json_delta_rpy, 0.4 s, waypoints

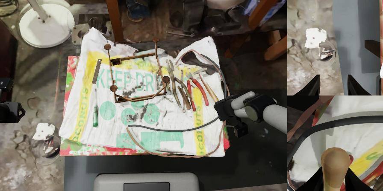R 431 -292 65, 34 7 -94, -40 91 -8, 22. L 400 454 132, 27 -1 -96, -6 -100 0, 29. Camera 183 13 833, 37 -1 -93, -2 -100 0

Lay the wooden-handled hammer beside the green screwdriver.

{"right": {"position": {"x": 0.7, "y": -4.5, "z": 5.0}, "rotation": {"roll": -0.7, "pitch": 0.0, "yaw": 0.0}, "grip": 0.00}, "left": {"position": {"x": 0.5, "y": -0.3, "z": 0.1}, "rotation": {"roll": 0.1, "pitch": 0.0, "yaw": -0.1}}}
